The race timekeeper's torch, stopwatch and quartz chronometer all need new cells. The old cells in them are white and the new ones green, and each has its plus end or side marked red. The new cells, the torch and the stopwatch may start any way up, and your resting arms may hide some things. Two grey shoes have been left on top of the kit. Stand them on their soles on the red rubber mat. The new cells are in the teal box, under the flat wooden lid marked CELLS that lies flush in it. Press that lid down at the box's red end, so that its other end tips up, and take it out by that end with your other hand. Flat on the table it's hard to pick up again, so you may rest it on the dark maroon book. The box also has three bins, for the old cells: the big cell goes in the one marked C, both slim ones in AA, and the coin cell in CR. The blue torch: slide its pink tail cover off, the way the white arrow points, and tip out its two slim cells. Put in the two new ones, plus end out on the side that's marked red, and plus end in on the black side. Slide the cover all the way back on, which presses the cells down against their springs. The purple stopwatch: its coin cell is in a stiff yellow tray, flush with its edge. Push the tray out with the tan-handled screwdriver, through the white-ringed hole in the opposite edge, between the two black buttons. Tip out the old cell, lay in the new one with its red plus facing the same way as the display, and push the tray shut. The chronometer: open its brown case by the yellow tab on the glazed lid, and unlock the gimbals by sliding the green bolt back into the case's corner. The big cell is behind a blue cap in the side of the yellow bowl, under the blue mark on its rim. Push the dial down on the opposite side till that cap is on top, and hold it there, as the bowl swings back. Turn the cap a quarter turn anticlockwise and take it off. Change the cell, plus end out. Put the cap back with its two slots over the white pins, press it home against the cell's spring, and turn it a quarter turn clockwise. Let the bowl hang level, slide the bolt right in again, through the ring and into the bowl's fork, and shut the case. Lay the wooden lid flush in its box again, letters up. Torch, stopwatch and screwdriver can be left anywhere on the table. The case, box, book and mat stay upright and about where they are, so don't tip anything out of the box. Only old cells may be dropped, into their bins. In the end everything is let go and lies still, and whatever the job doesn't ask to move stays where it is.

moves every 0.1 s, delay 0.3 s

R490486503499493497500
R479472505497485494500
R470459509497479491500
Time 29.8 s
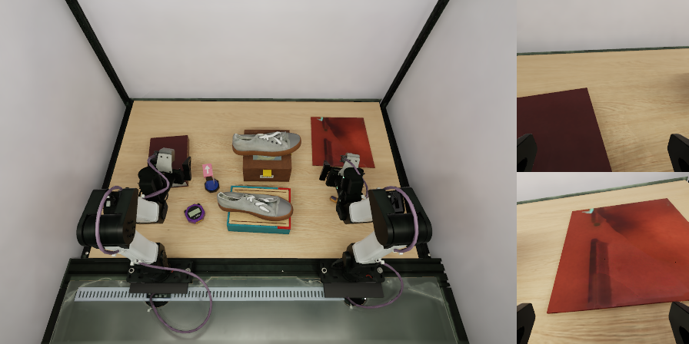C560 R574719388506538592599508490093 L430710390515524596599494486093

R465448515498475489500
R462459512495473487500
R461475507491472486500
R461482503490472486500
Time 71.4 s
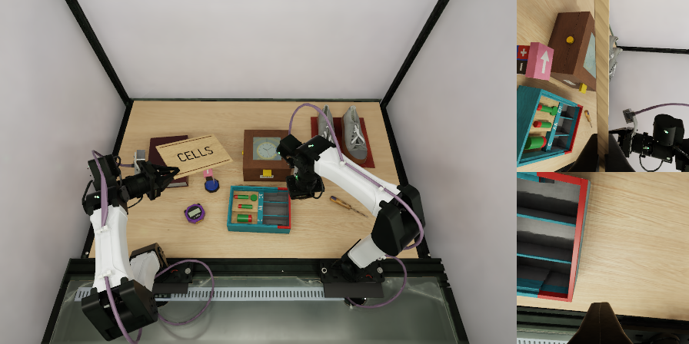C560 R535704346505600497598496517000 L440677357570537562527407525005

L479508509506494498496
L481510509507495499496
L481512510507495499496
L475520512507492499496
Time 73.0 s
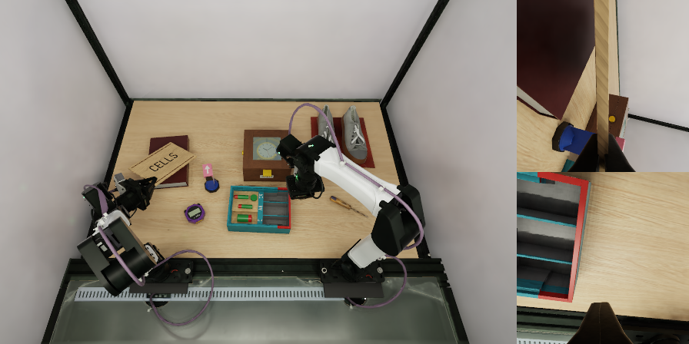C560 R535704346505600497598496517000 L413712367544535583509406534005

L493502505505499504496
L494502503505500503496
L495502503504500502496
L496504502503500502496
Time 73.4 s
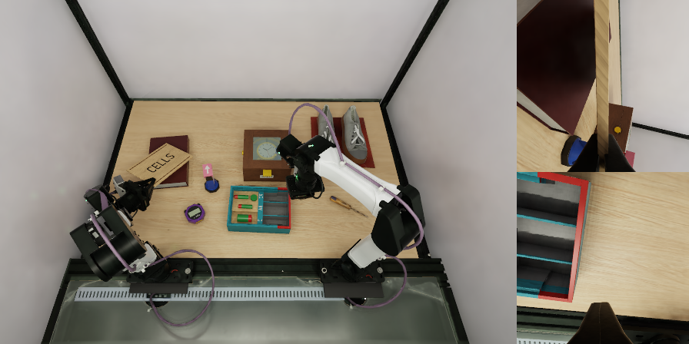C560 R535704346505600497598496517000 L411715368540533585510406532005

L497505501
L498504500
L498502500
L498501499
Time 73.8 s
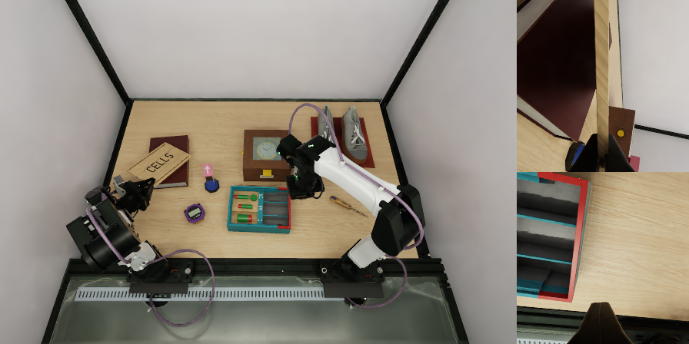C560 R535704346505600497598496517000 L410716369540532586512405530005

L498501499
L498501499
L498501499
hold
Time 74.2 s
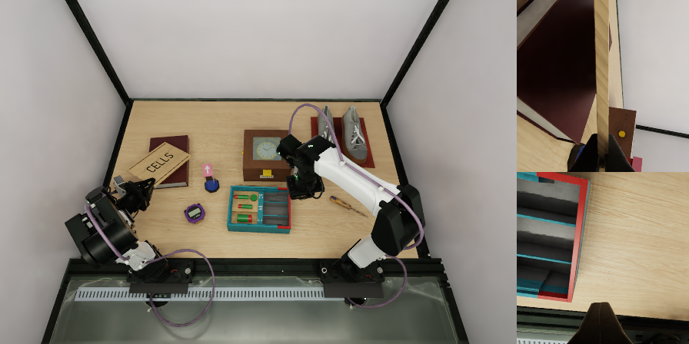C560 R535704346505600497598496517000 L410716369540532586513405529005

hold
hold
hold
hold
L500508498500500500528
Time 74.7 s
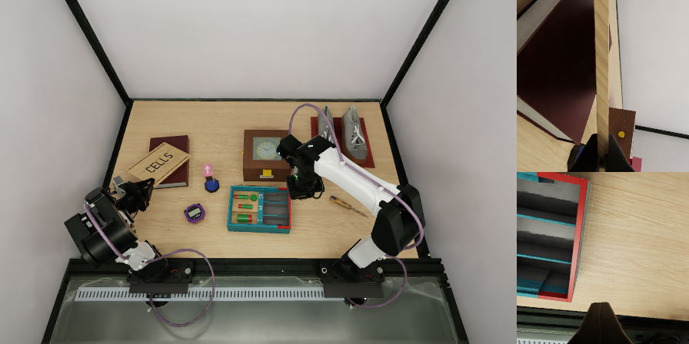C560 R535704346505600497598496517000 L410717369540531586512405529005

L499516497500500500528
L498523496500500500523
L499522496502501502500
L499515499505502504500
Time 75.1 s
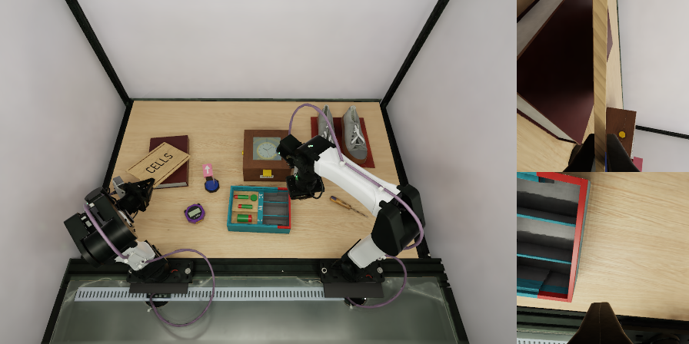C560 R535704346505600497598496517000 L409719369539532586510405531031

L499509501507502505500
L500506502507503505500
L500504502507503505500
L501499502507503505500
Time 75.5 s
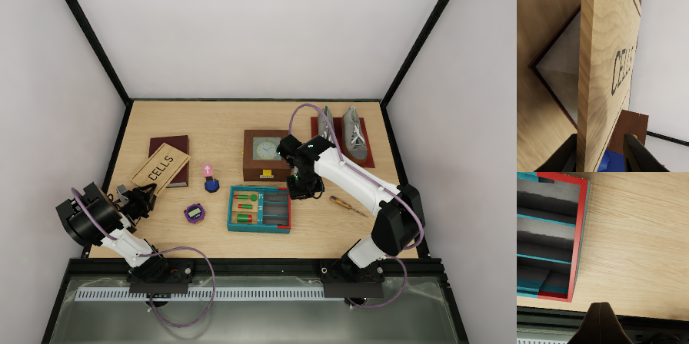C560 R535704346505600497598496517000 L409729367539535585507407535032

L502495502506503504500
L498489491506503504500
L494486481505503503500
L491481472504503502500
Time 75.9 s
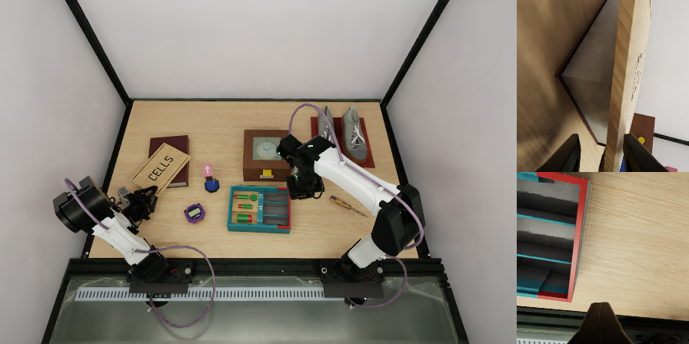C560 R535704346505600497598496517000 L408732367538534586509406533032

L495478469503505500500
L502466473501507498500
L507455477500507495500
L515462484500507494500
